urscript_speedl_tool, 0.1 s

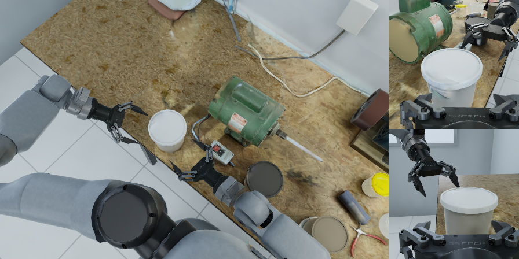R -41 927 293, -69 24 68, 71 0 71, 101. L -164 924 364, 84 52 -17, -20 0 -98, 102. Camera 1034, 0 93 37, 100 0 0

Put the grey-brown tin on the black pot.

speedl(in_tool([0.025, -0.015, -0.035, 0.24, -0.10, -0.10]), a=5) # right
rq_move(0) # right
speedl(in_tool([0.011, 0.032, -0.030, -0.04, -0.05, -0.05]), a=5) # left
rq_move(0) # left
